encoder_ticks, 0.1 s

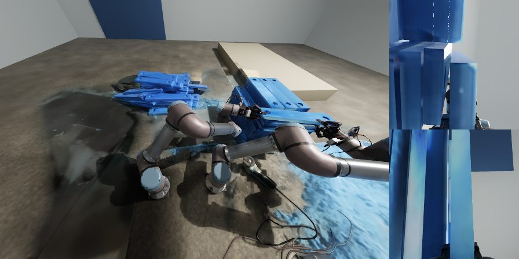R joints -14 -46 41 -2 -22 -82, 224 -886 392, 99 12 -5, 5 -1 100, 26. L joints 26 -48 77 -210 -135 87, 309 -542 393, -33 -94 1, 5 -1 100, 26. Camera -203 5 893, 63 -9 -77, -9 -99 4
1887,1526,2512,2029,1800,1116,26,2344,1499,2929,-340,511,3039,26

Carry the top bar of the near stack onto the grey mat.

1888,1472,2574,1946,1785,1192,1,2348,1467,2978,-364,520,3004,0
